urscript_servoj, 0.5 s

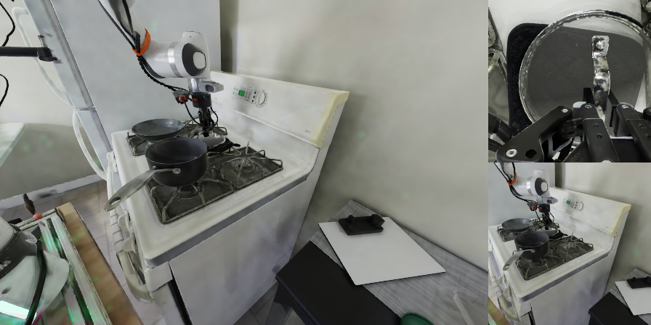R joints 0 21 15 -112 -13 132 50, 593 138 66, -1 -6 -100, 47 88 -6, 15. Camera 151 -411 353, 68 51 -53, 62 -78 5
servoj([-0.0064, 0.3733, 0.2673, -1.9630, -0.2224, 2.3025, 0.8696])
rq_move(211)

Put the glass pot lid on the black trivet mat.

servoj([0.0157, 0.4020, 0.2471, -1.9529, -0.2587, 2.3261, 0.9180])
rq_move(254)
